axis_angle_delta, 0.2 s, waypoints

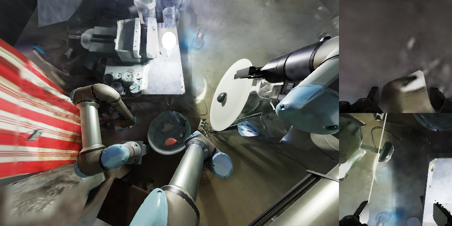R 379 -307 875, 48 6 -88, -6 100 3, 87. L 284 533 8, -8 -3 -100, 40 -91 0, 72. Camera 88 -5 1216, 30 2 -95, 7 -100 0

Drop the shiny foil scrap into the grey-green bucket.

left position: -0.1 -0.1 -0.1; gripper: 6.0
